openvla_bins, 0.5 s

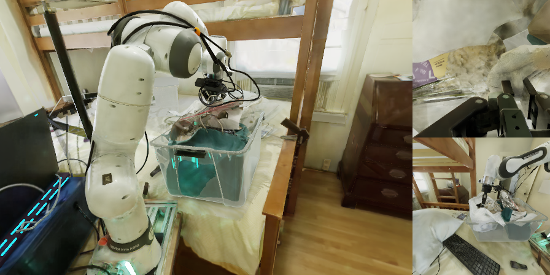R 35 -166 1093, -3 75 66, -92 -28 27, 10. Camera 657, -6 -89 -46

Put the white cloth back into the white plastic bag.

128 129 129 130 128 127 0
